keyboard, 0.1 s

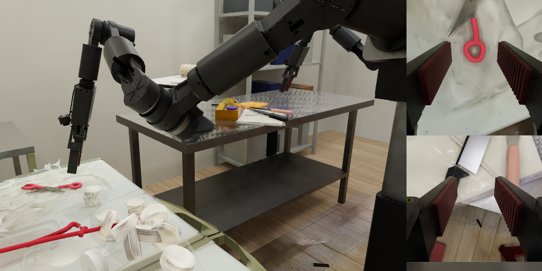R 394 239 1570, -28 94 21, 59 -1 81, 41. L -353 327 814, -24 97 -7, -22 1 98, 48. Camera 394, 0 29 96, 100 1 0

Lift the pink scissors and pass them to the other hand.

L> z2
